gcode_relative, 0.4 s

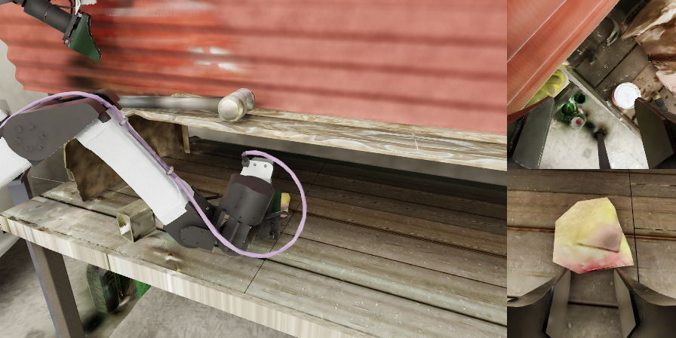R 579 -266 17, 61 78 -14, 79 -62 0, 47. L 276 295 309, 84 0 -54, 0 -100 -1, 87. Camera 337 -847 408, 32 85 -41, 94 -35 0

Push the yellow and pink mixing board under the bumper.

T1 G91 G1 X32.7 Y27.6 Z8.9 A-0.1 B-1.0 C4.6 S48.5
